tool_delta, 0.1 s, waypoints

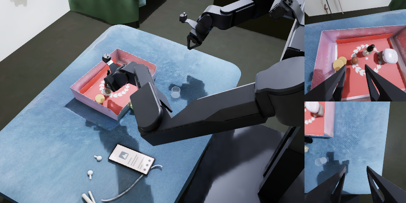R 178 781 1040, -31 94 16, 47 1 88, 51. L -169 842 861, -53 73 42, 62 0 78, 46. Camera 928, 0 74 67, 100 0 0

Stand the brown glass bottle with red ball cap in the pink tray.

R501500500500500500501 L497501530500500499501
